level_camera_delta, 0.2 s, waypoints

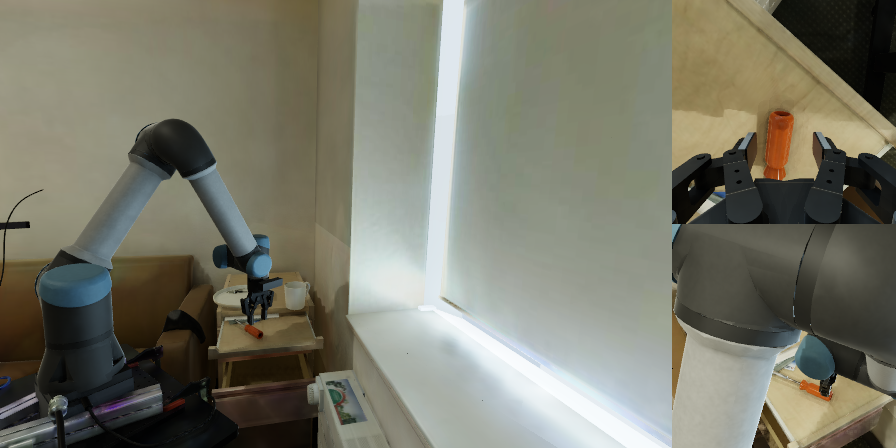R -274 497 1140, -3 100 2, -60 0 -80, 50. Camera 540, 0 13 99, 100 -2 0

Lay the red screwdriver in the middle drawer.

R486501519498510498501
